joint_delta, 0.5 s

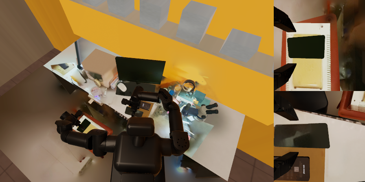R joints -89 -3 104 -76 -101 72 -9, 395 46 12, 0 0 -100, 95 -30 0, 96. L joints -42 74 -83 -59 45 27 -38, 283 630 -156, -1 0 -100, -49 -87 0, 95. Camera -182 -6 1334, 53 3 -85, 4 -100 -1

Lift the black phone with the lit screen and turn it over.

R505501503502505496503500 L484535505446499526500501
